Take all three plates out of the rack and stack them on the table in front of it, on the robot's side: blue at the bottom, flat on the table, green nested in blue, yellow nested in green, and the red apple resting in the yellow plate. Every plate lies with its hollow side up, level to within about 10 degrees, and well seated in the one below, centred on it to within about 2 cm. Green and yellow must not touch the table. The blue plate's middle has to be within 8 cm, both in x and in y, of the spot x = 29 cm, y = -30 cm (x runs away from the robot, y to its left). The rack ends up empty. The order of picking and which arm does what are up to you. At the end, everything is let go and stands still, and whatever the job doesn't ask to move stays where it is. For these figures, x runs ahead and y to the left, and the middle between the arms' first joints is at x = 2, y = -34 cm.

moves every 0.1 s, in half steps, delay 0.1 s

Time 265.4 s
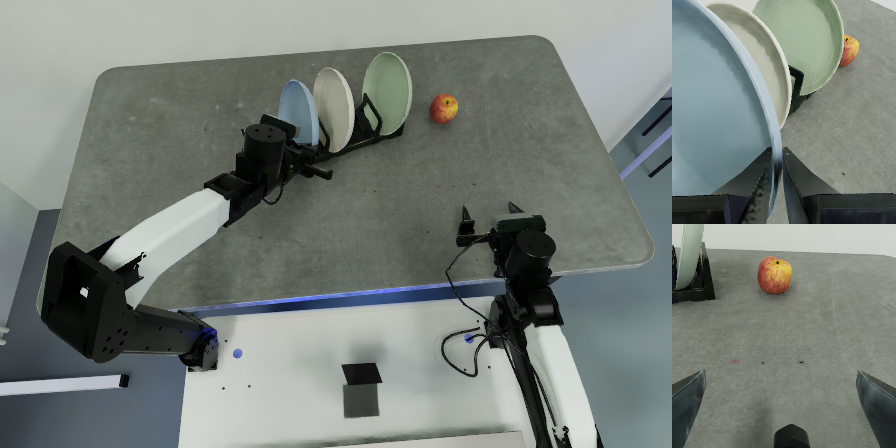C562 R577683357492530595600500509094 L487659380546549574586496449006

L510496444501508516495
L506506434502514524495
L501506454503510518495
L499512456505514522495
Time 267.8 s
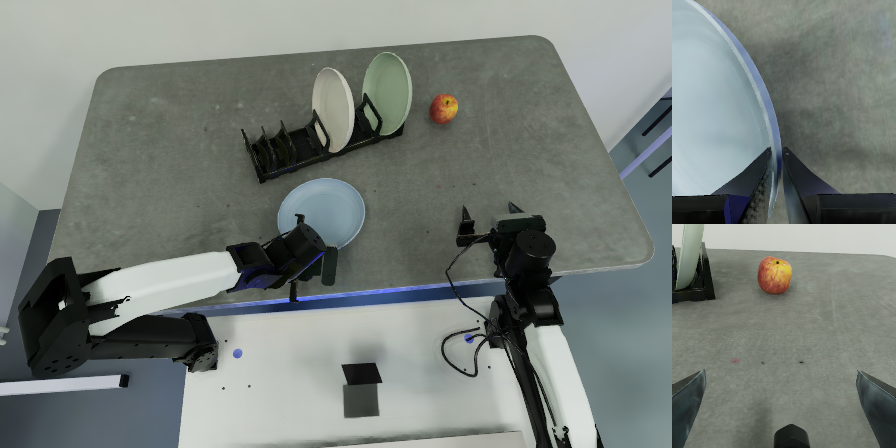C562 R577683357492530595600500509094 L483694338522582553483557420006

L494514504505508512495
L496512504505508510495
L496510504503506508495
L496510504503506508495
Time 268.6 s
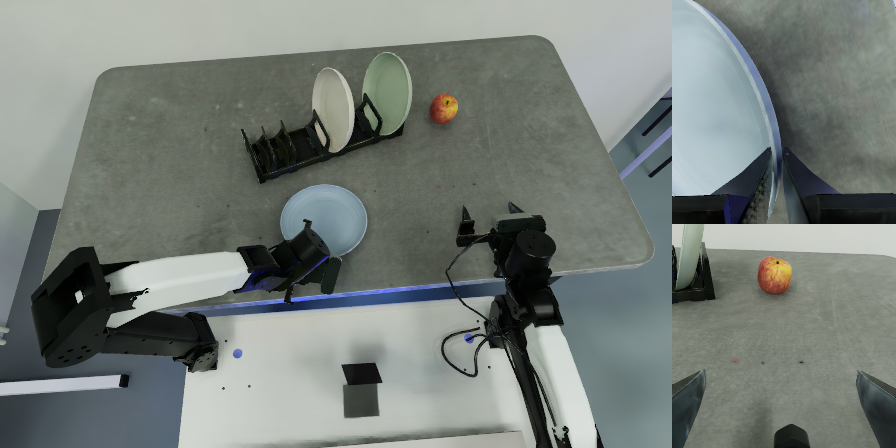C562 R577683357492530595600500509094 L481699339518583553470556423006

hold
hold
hold
hold
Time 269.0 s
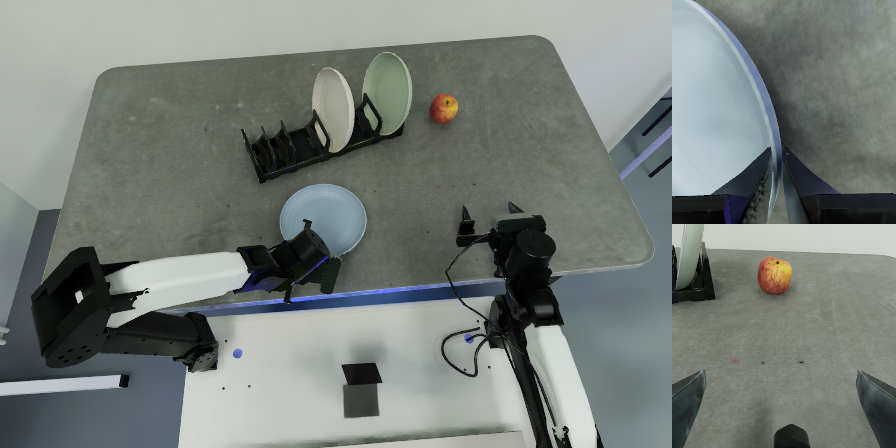C562 R577683357492530595600500509094 L481699339517583554469556423006

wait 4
L500506500
L500512500502500500495
L502510502
L502510502502500498495
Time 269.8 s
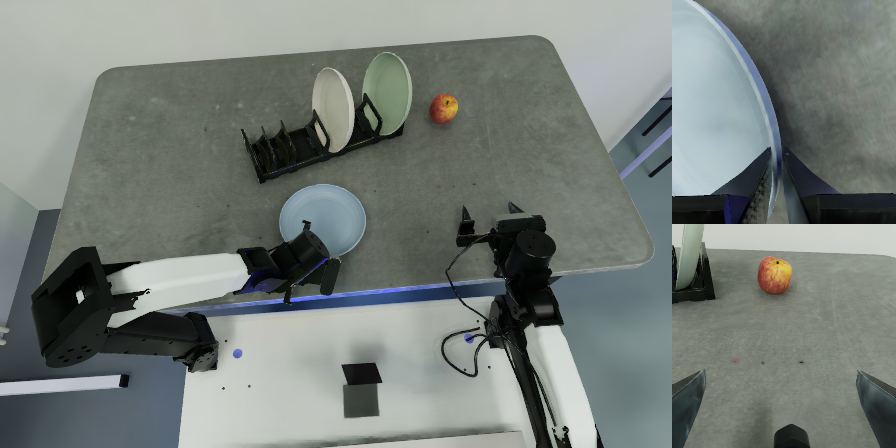C562 R577683357492530595600500509094 L481700339517582554469557424006

L502512502504500498495
L502510500
L502510502
L502512502
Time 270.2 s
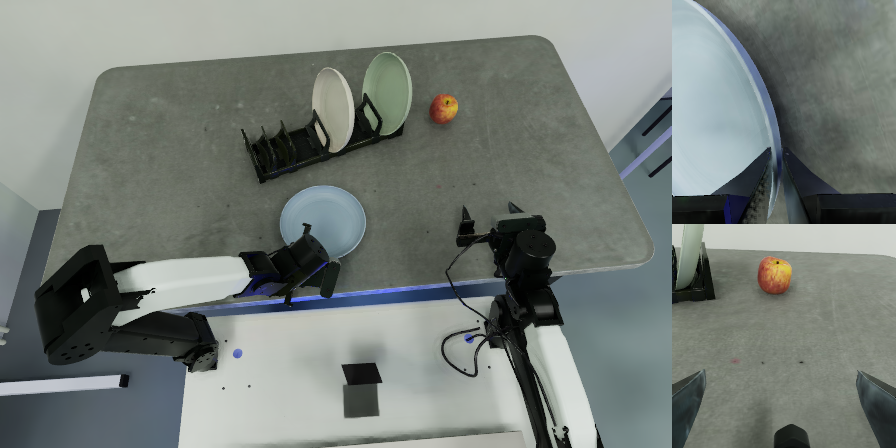C562 R577683357492530595600500509094 L481701339518581556470559425006

L502516500
L502514500
L500514500
L498516498
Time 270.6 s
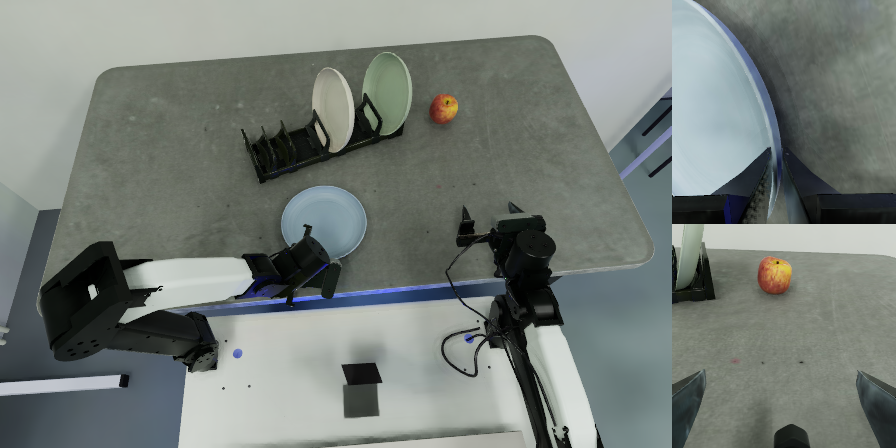C562 R577683357492530595600500509094 L482703339518580557471560425006

L498514496
L496512494
L497512492
L497512492
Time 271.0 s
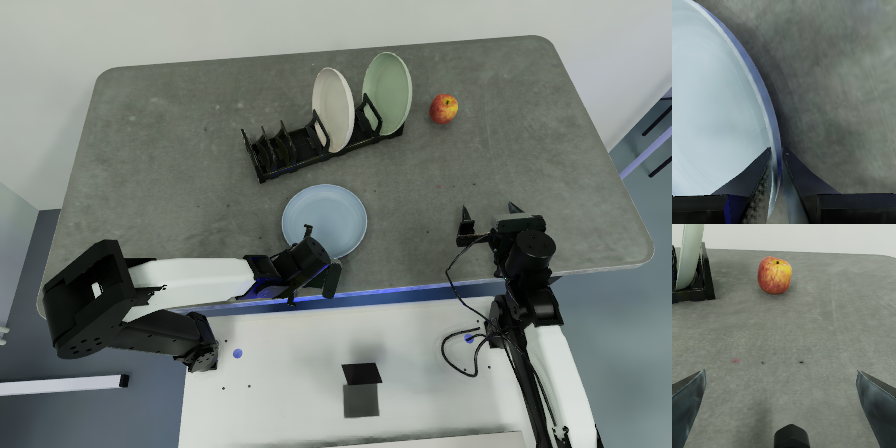C562 R577683357492530595600500509094 L482704340518579558471561426006

L497510492
L497510492
L497510492
L497510492
L500500500500500500495
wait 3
L498498498500500500514
L498496496500500500506
L496492494500500500512
L498482494502498496507
L497468486502494492513
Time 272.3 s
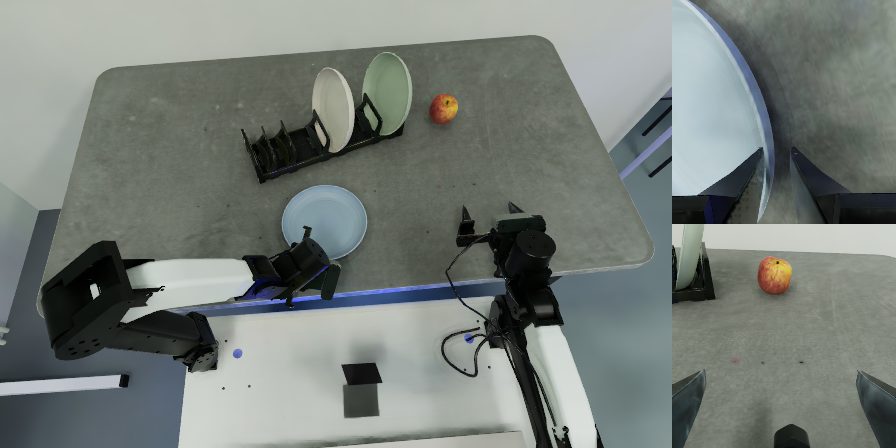C562 R577683357492530595600500509094 L481704339518580557470560426018

L495454482503488488509
L501444488501482482508
L506440496502478476500
L527444520502474472500
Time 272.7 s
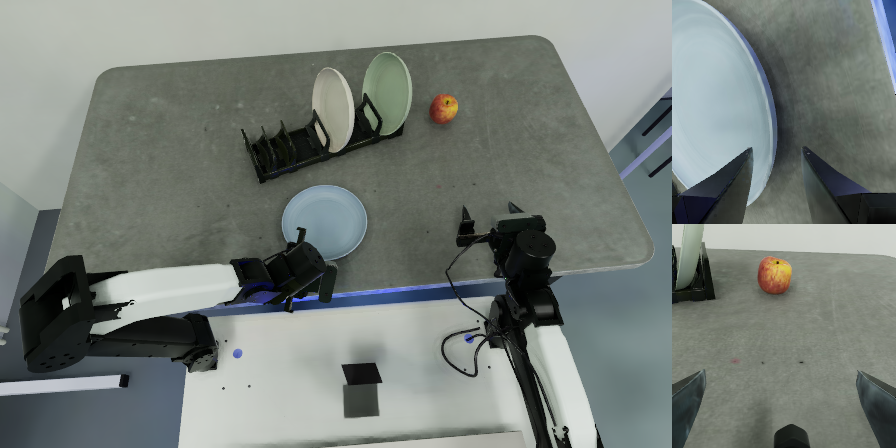C562 R577683357492530595600500509094 L481697335521580557479560423030

L542450541502472470500
L532464536504480476500
L536468540504482476500
L545466551504480474500
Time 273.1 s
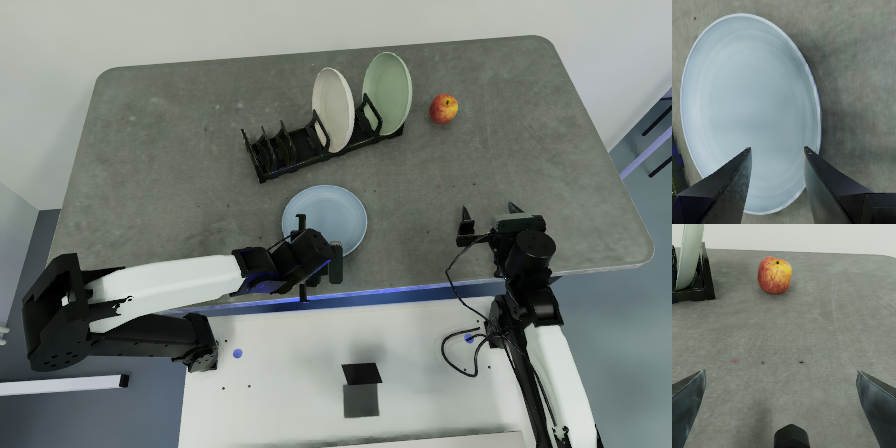C562 R577683357492530595600500509094 L487690340524577559499561421031

L547464553504480472500
L549464553504478472500
L550464557504478472500
L545464553504480472500
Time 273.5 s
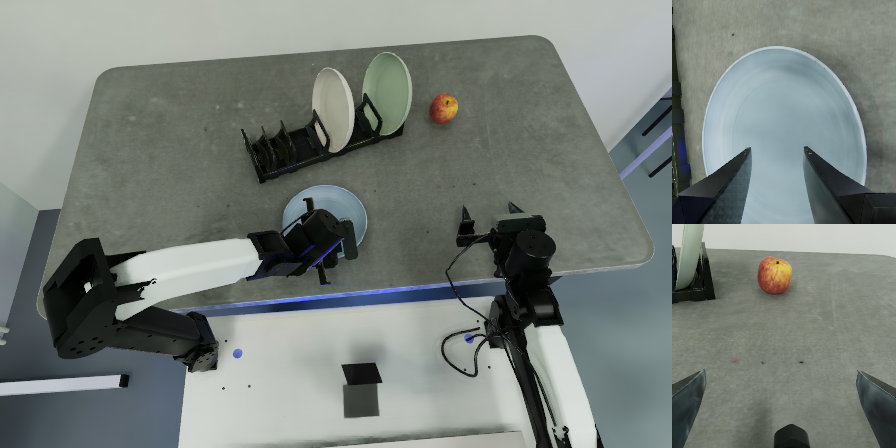C562 R577683357492530595600500509094 L494686348527574561516560421031

L543464555504478472508
L548464559502476470508
L543468555504480474500
L543468555504480474506
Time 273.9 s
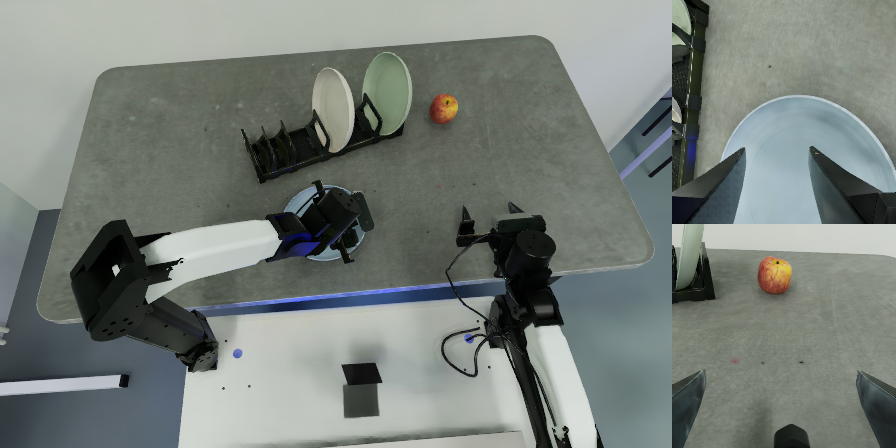C562 R577683357492530595600500509094 L502682357530571564534555424039

L546466561504478472506
L543468557504478472500
L541468557504478472500
L544468563502476472500
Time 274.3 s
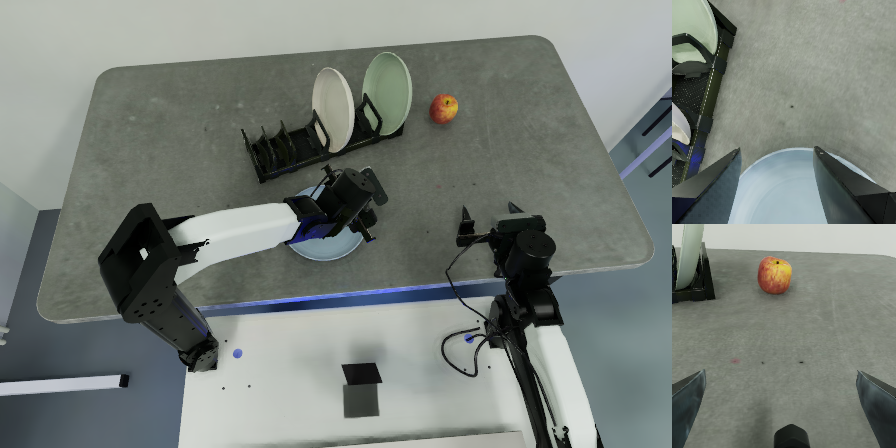C562 R577683357492530595600500509094 L510679366532567567550548428044

L538470559504478474500
L538472559504478474500
L540472563504476472500
L536472560504478474500
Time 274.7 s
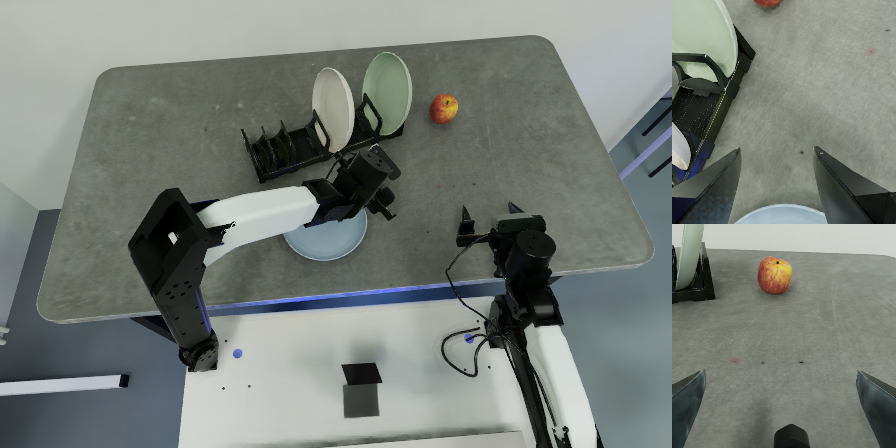C562 R577683357492530595600500509094 L520676377534562570566537435044

L534472562504476474500
L538472567504476474500
L532476560504476476500
L530478562502476476500
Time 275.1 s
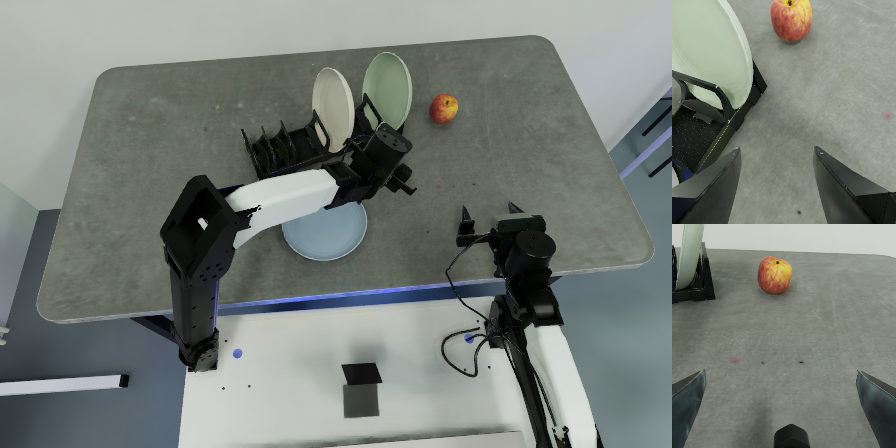C562 R577683357492530595600500509094 L527673388534558574578526444044

L532478564502476476500
L530482562501478478500
L523486552503480480500
L517488543503482484500
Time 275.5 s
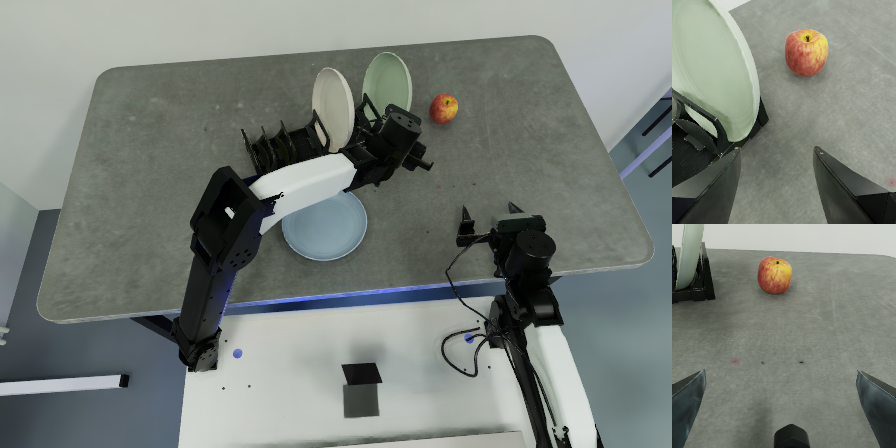C562 R577683357492530595600500509094 L533671397533555577586515452044

L514486537503484488500
L508488533503486490500
L504490526502488492500
L503492522504490494500
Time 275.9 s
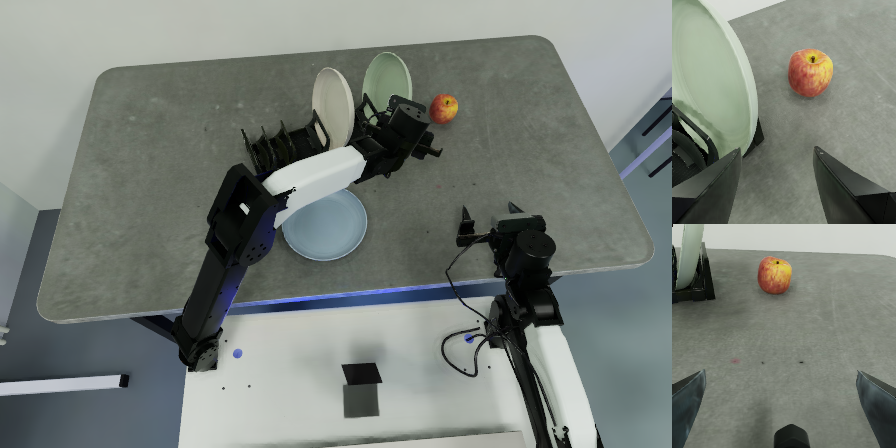C562 R577683357492530595600500509094 L537670402532553578590508458044

L503492520504490494500
L503492522504490494500
L503492522504490494500
L503492522504490494500
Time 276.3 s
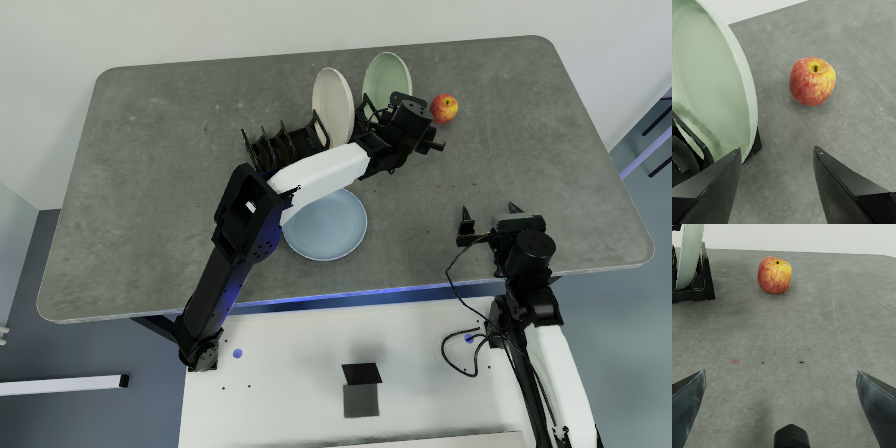C562 R577683357492530595600500509094 L539670404532552579591505460044

L499492516504492496500
L495494512504494498500
L495494510504494500500
L495494510504494500500
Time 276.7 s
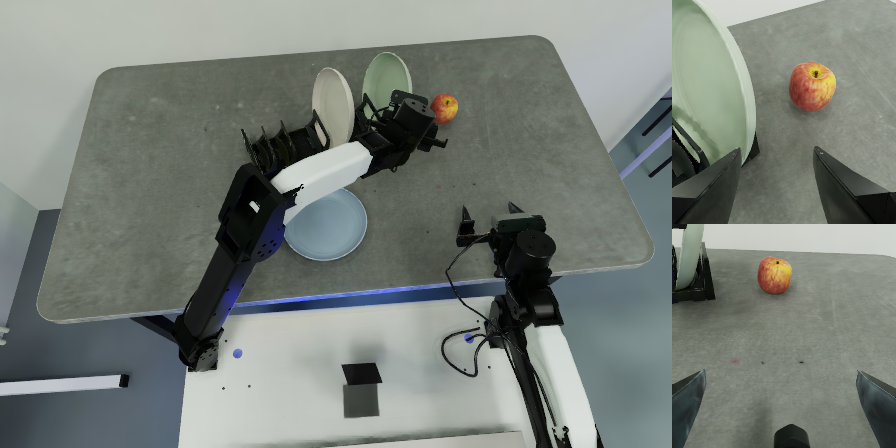C562 R577683357492530595600500509094 L539670406532552580592503461044

L495494510504494500500
L496494508504494500500
L498494506
L498496504
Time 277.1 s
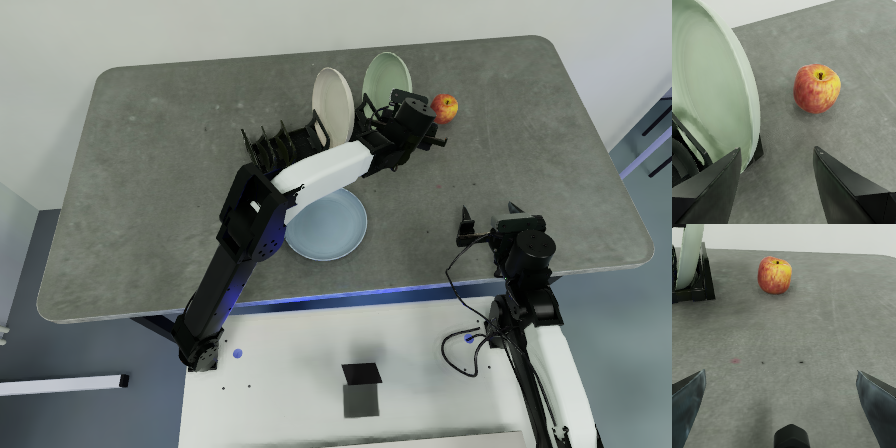C562 R577683357492530595600500509094 L539669406530551581593504463044

hold
hold
hold
hold
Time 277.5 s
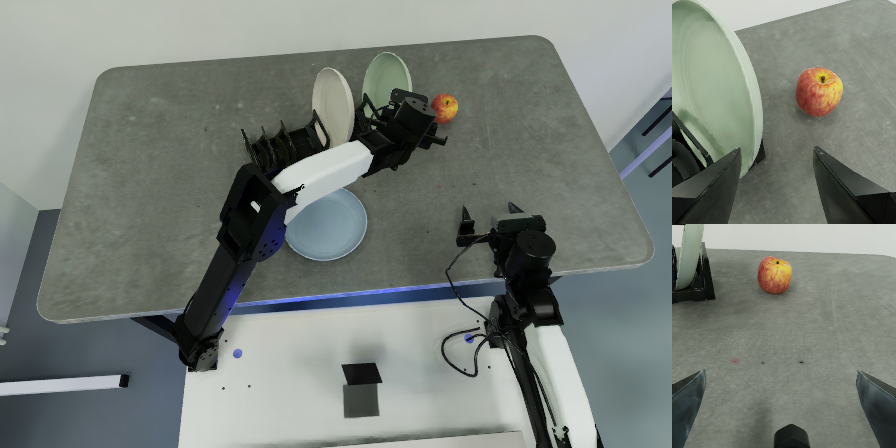C562 R577683357492530595600500509094 L539669407529550581593504464044

L501504514498506496500
L500510528497512492500
L501516540495518488500
L503514540495520486500
L508508527497516488500
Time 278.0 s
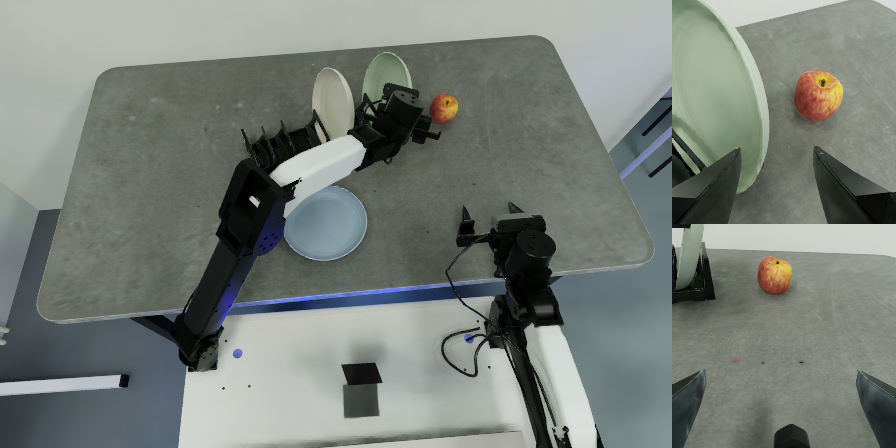C562 R577683357492530595600500509094 L538672414538551577590496458044

L509506521497514492490
L513504515498512494490
L509506515498512496494
L507508514498510496500
